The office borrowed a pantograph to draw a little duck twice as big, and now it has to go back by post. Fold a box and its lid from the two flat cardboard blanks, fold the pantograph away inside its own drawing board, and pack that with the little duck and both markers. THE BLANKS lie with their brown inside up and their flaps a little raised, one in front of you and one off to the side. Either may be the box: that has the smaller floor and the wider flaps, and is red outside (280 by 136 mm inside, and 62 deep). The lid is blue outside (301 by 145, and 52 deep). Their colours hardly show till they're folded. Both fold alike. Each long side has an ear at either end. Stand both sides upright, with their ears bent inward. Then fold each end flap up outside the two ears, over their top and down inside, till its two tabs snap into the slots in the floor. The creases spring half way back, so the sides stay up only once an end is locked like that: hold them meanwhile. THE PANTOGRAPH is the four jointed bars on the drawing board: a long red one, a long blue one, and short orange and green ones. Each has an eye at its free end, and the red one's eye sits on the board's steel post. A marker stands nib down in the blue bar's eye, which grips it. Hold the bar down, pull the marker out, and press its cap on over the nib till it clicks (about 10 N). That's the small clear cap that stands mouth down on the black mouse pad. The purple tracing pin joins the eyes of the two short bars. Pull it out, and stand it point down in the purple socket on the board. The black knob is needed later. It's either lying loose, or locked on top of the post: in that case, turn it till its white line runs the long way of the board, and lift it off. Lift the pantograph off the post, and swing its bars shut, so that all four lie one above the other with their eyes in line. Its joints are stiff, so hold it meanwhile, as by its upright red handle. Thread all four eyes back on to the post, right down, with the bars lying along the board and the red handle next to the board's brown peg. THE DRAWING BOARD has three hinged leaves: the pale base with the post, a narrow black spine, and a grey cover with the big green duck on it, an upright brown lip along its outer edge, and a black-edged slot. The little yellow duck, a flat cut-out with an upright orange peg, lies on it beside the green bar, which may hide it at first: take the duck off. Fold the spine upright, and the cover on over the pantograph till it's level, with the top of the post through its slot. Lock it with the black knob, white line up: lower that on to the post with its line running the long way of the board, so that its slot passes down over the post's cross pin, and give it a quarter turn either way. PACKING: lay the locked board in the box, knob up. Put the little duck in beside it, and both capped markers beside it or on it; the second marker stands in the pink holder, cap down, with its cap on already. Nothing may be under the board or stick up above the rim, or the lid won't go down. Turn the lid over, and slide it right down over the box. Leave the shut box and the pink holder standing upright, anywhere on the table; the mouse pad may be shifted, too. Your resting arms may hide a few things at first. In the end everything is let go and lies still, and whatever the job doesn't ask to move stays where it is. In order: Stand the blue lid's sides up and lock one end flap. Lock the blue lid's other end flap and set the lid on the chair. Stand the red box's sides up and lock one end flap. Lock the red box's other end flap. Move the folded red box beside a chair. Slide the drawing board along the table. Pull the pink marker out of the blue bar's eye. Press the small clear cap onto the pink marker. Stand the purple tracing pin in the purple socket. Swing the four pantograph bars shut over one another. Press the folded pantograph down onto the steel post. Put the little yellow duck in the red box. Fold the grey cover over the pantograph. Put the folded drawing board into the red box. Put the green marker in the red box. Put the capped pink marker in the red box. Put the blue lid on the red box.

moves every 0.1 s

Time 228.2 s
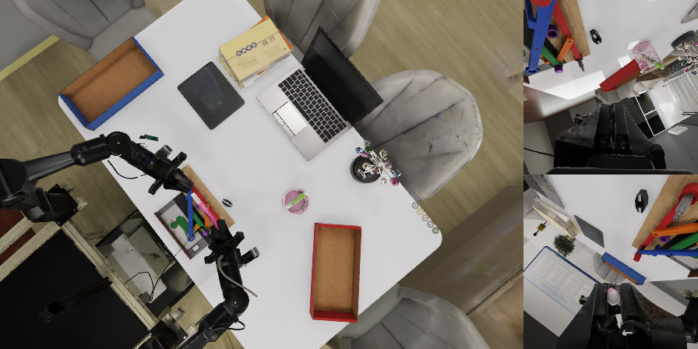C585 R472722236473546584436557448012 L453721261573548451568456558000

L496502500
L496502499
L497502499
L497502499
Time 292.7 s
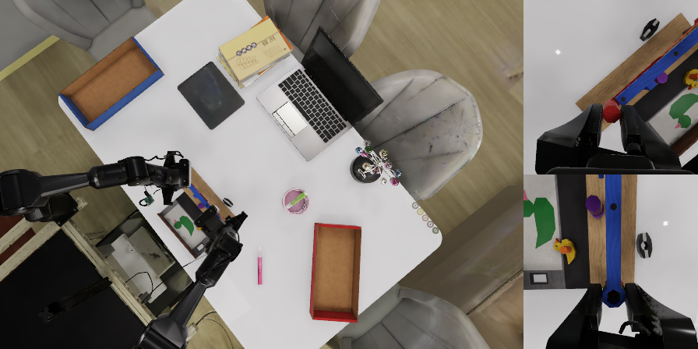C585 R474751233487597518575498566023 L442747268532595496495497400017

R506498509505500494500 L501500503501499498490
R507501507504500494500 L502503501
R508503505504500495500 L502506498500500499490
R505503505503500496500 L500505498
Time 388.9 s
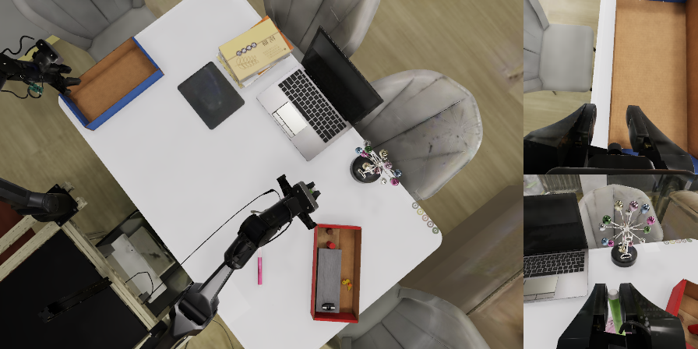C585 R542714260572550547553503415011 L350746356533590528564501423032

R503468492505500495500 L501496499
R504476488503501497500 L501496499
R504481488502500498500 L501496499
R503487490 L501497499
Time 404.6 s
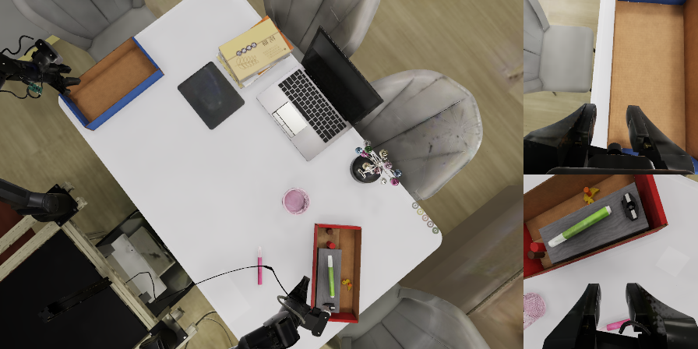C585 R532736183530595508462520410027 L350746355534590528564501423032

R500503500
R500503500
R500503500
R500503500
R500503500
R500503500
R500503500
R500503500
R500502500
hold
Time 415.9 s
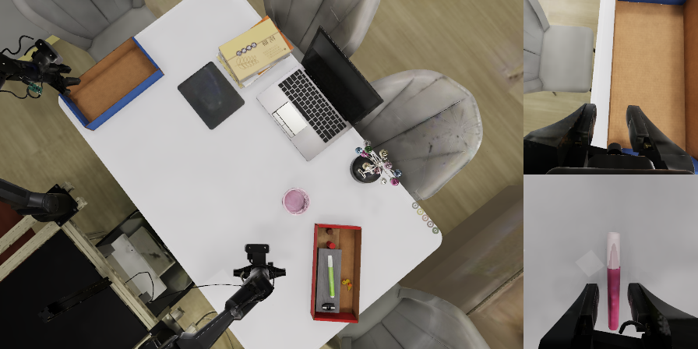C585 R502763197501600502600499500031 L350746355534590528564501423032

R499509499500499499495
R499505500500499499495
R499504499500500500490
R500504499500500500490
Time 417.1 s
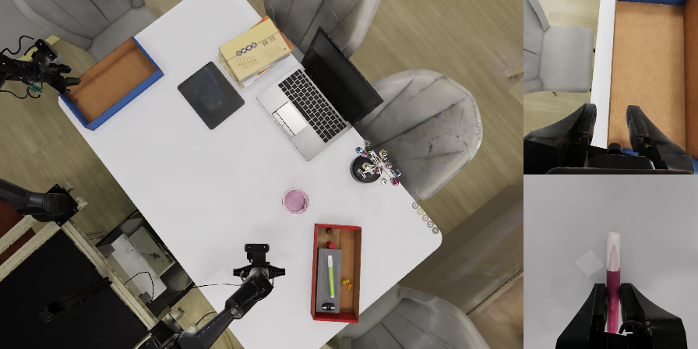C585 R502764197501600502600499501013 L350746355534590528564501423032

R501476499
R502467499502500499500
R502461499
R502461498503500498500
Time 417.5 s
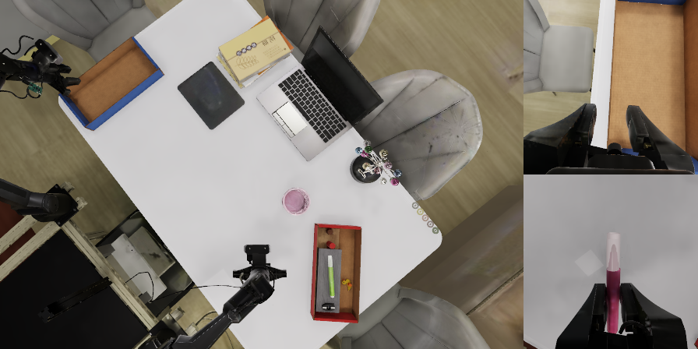C585 R503756197502600502600498501013 L350746355534590528564501423032

R502462498
R501474498
R501484498
R500493498
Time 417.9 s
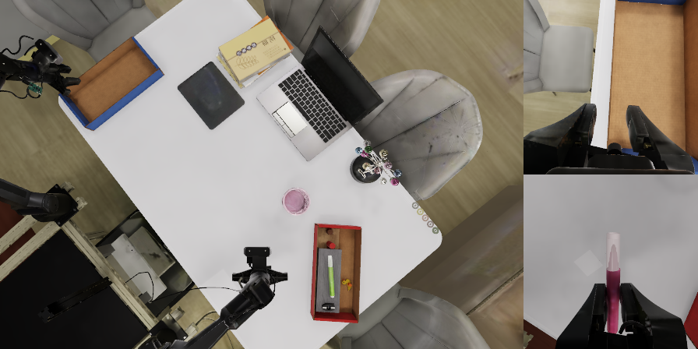C585 R503750197502600503600498501013 L350746355534590528564501423032

R501495499
R501495499
R501495499
R501495499
R501495500
R501495500
R501496500
R501496500
R501496500
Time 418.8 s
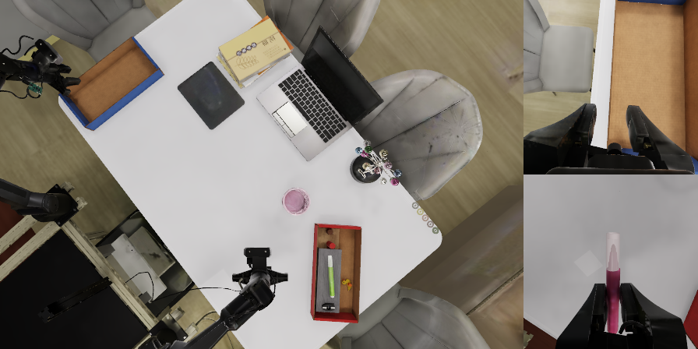C585 R503749197503600503600497501013 L350746355534590528564501423032

R500497500
R500497500
R500498500
R500498500
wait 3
R500498500
hold
hold
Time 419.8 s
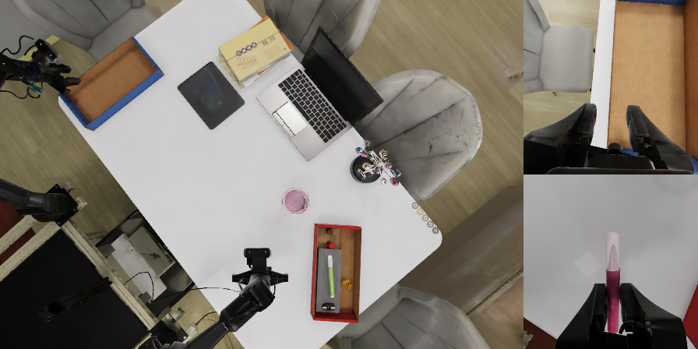C585 R503748197503600504600497501013 L350746355534590528564501423032

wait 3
R504496500500500497500
R508491499501501494500
R519475498502502489500
R528461496503503484500
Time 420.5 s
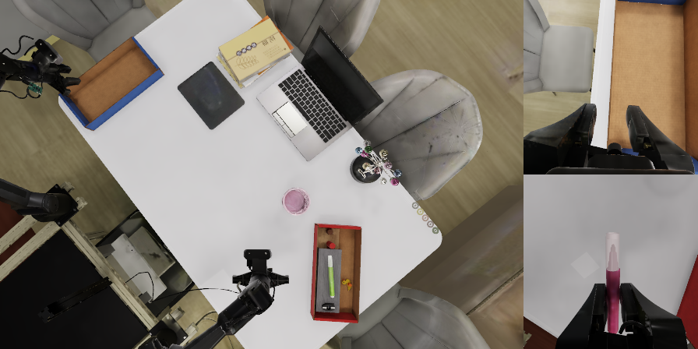C585 R505744197508600505600492500013 L350746355534590528564501423032

R539464496502504483500
R545474495501504484500
R543485496499503487500
R545493496499503489500
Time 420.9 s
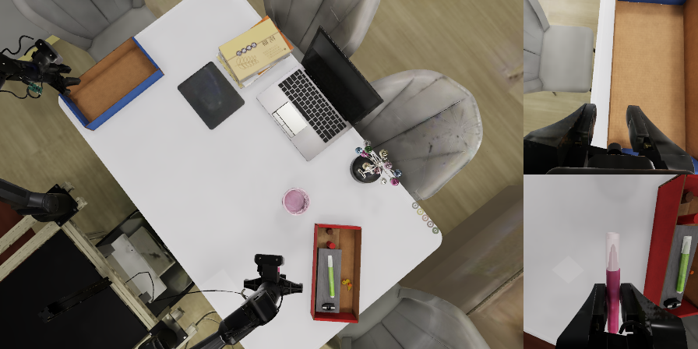C585 R517735195523597506597477497013 L350746355534590528564501423032

R548497497499502489500
R549497497499502489500
R550495497499501488500
R552493498500501487500
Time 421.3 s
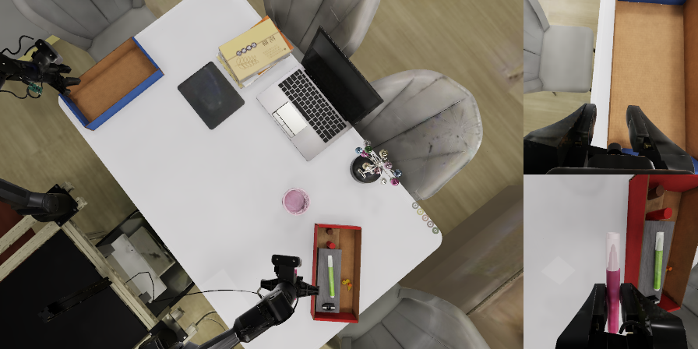C585 R530734194530595505595470495013 L350746355534590528564501423032

R549492498501501487500
R545497498500501489500
R539500498499501491500
R534502499499500492500
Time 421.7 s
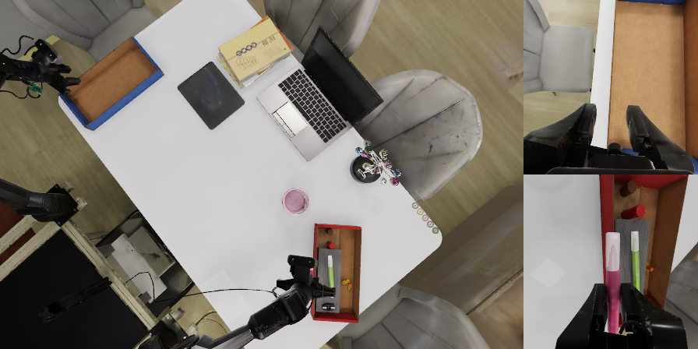C585 R542736193536593504593464493013 L350746355534590528564501423032

R529501499499500493500
R524499499499500493500
R520496499500500494500
R517495498500500494500
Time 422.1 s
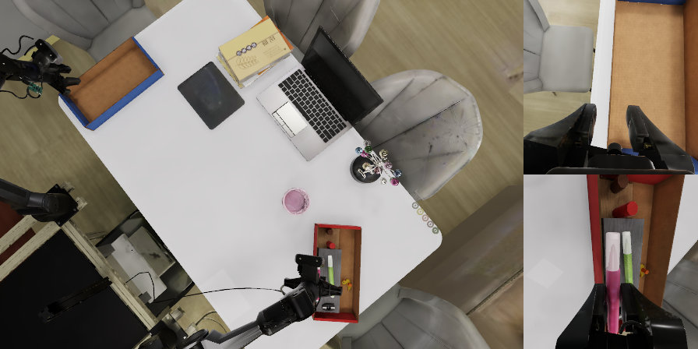C585 R547739192537593503593463493013 L350746355534590528564501423032

R515496499499500495500
R514497499499500496500
R514498500499500496500
R513497499499500496500
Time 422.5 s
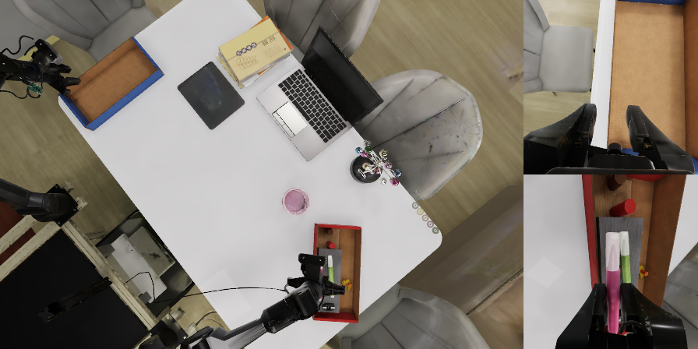C585 R549741192536593502593464493013 L350746355534590528564501423032

R512495499500500495500
R510492499500500495500
R509490499500500495500
R508490500500500495500
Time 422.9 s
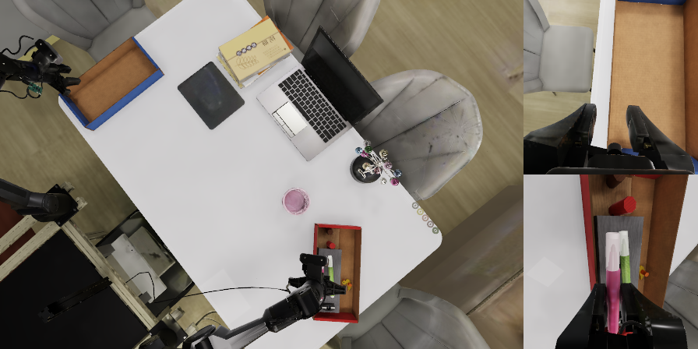C585 R550742192536593502593464493013 L350746355534590528564501423032

R508490500500500495500
R508490500500500495500
R508490500500500495500
R508490500500500495500
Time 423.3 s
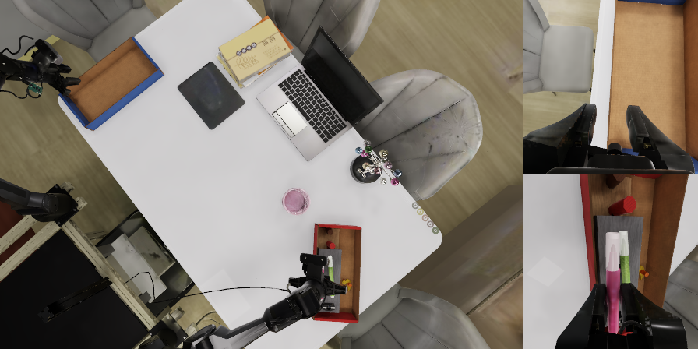C585 R550742192536593502593464493013 L350746355534590528564501423032

R508490500500500495500
R507491500500500495500
R507490500500500494500
R507491500500500494500
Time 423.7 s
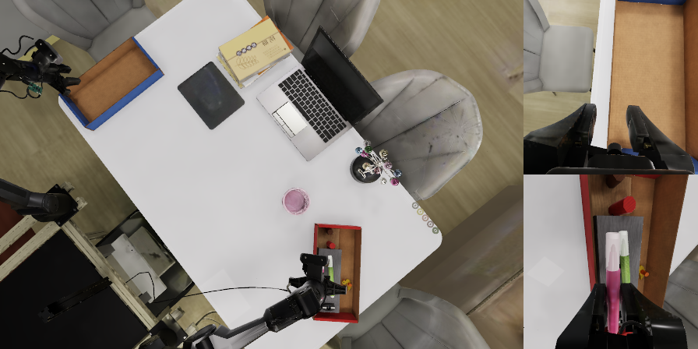C585 R550742192535593501593465493013 L350746355534590528564501423032

R507491500500500495500
R508489500501500494500
R508489501501500494500
R508489501501500494500
R508489501501500494500
R508489501501500494500
R508489501501500494500
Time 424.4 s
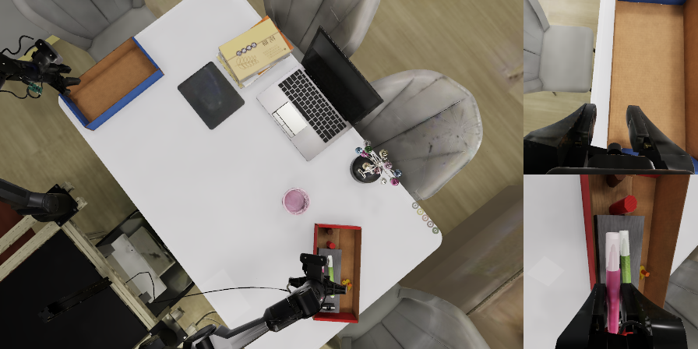C585 R550742192536593501593464493013 L350746355534590528564501423032

R507490500501500495500
R505491500500500496500
R503493500
R502495500
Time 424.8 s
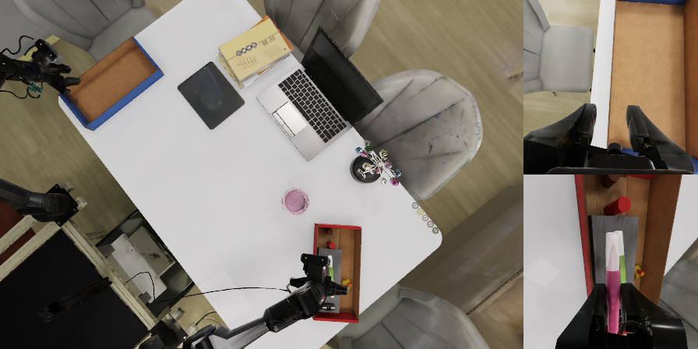C585 R551741192538592501592462493013 L350746355534590528564501423032

R502495500
R502495500
R503500501
R505505500
R506510500499500499500
R506514499
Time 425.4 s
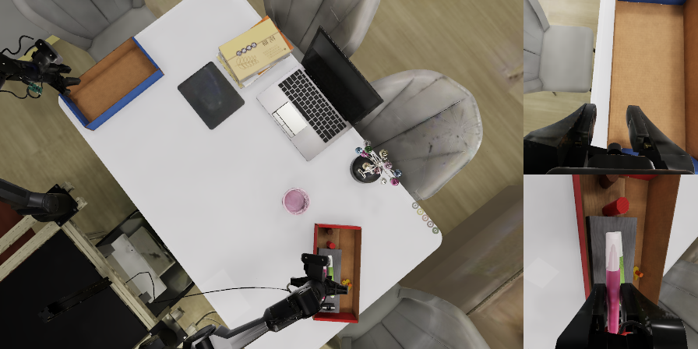C585 R552742192539592502592461494013 L350746355534590528564501423032

R506517498498501501500
R506519499498501501500
R505514499
R504506500
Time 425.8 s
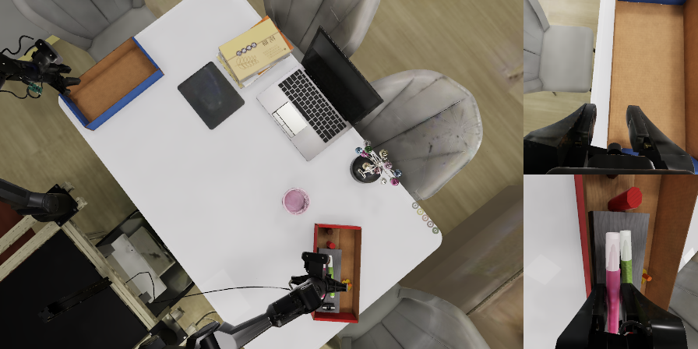C585 R553748192537593499593463494013 L350746355534590528564501423032

R504500500500501498514
R504499500500501498512
R503499500500500499507
hold
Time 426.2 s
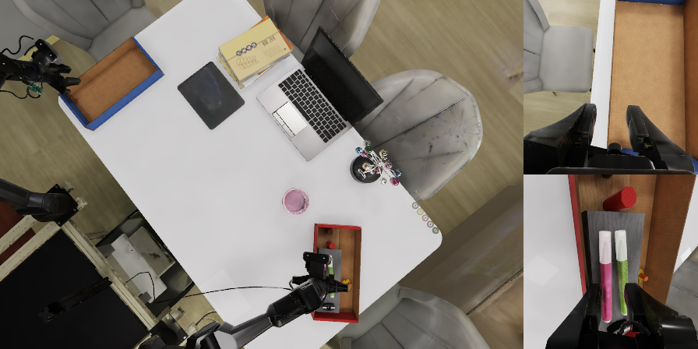C585 R554747191539592499592461494024 L350746355534590528564501423032

hold
hold
R494480500
R488460500
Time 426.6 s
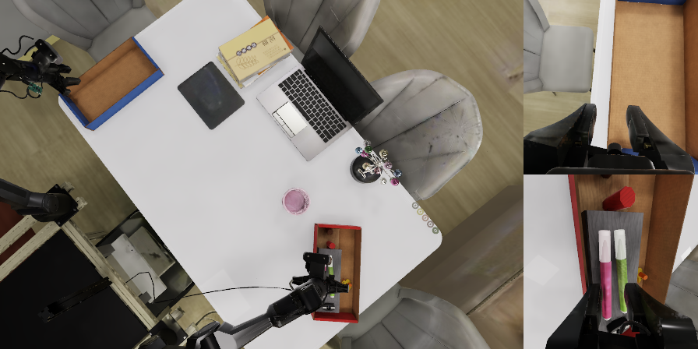C585 R553745191538592499592462494024 L350746355534590528564501423032

R482452499
R478449499501499498500
R478460499501499498523
R479474498501499500523
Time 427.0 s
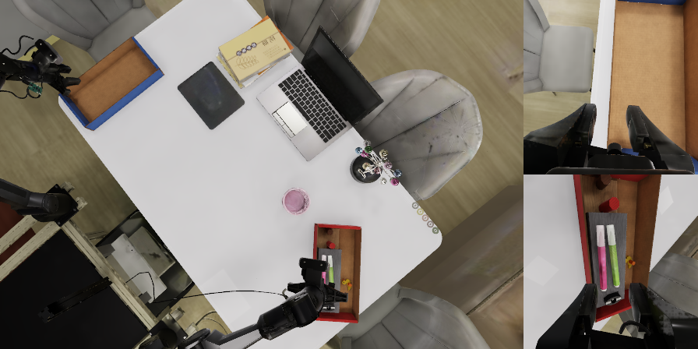C585 R548730190541591500591460493040 L350746355534590528564501423032

R480487497501499500531
R481494496501499500521
R486495498501499498510
R490495500502499497521
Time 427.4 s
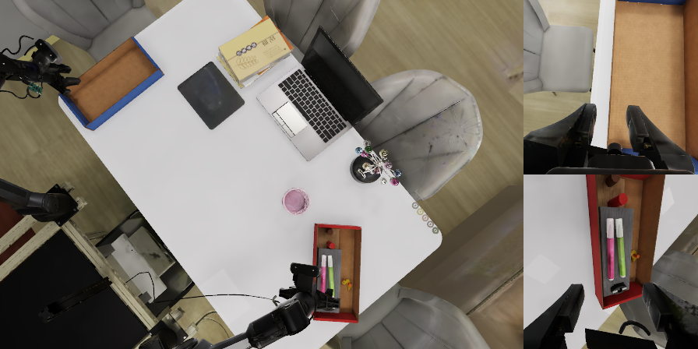C585 R543727188540592500591460493070 L350746355534590528564501423032

R492495501502499498520
R493496501502499498511
R493497501
R493498501
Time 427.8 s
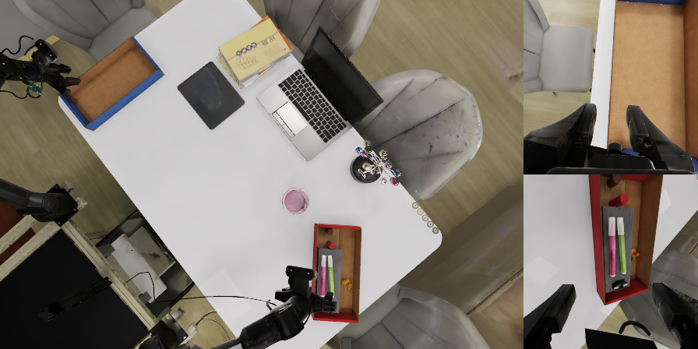C585 R540725187542591501591459493085 L350746355534590528564501423032

R494499501502499498500
R497500502
R499501503
R501502504
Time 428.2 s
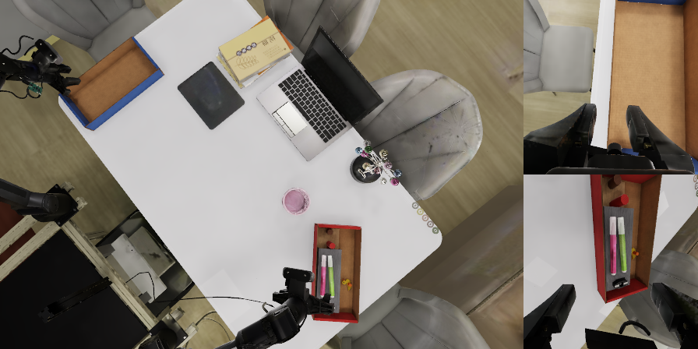C585 R539724186543590502590457493085 L350746355534590528564501423032

R501503503
R501503503
R501503503
R501503503
R501503503
R500503503
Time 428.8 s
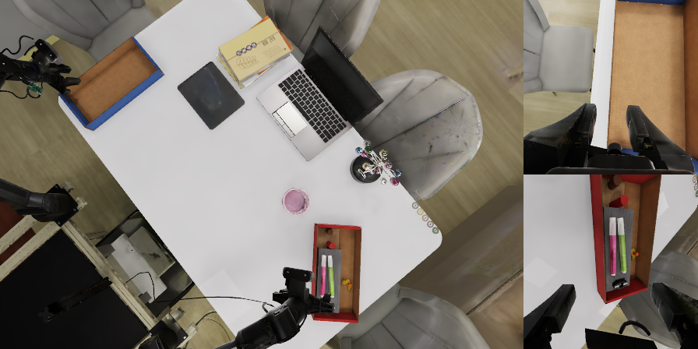C585 R539724186543590503590457493085 L350746355534590528564501423032

R500503503
R500502503
R500502503
R500502503
R501502503
R500501503
R500501503
R500501503
R501502503
R500501503
R500501502
R500502504
R499502508502501500500
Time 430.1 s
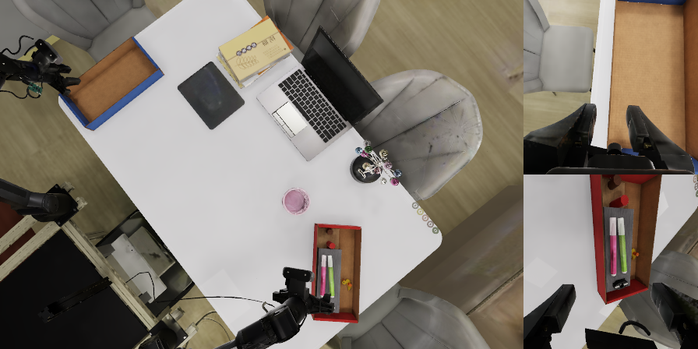C585 R539724187543590503590457493085 L350746355534590528564501423032

R497504513504502499500
R496505520507503498500
R494506527510503497500
R491506534512504497500
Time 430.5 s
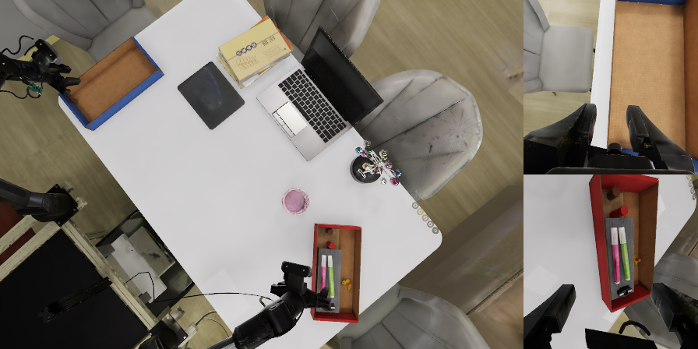C585 R537726192545589507589456486085 L350746355534590528564501423032

R488506539515505496500
R484507543517506496500
R481507547520507497500
R477506550523507498500
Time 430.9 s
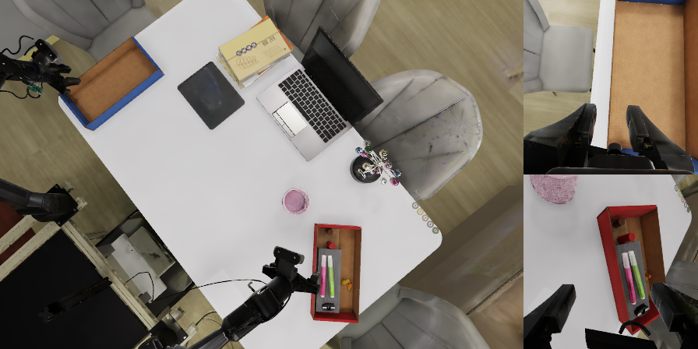C585 R531728205549585518586457473085 L350745355534590528564501423032

R472506553525508499500
R468505554528508501500
R463504554530509502500
R459503553531509504500
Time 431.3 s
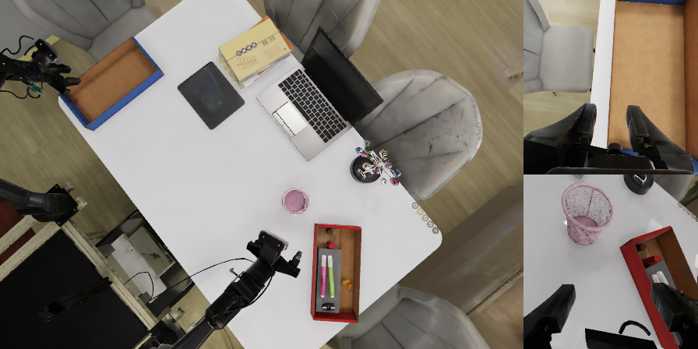C585 R520732220550579536583468454085 L350745355534590528564501423032

R454501551533509506500
R450500548534508509500
R447498545535508511500
R444497541535507513500
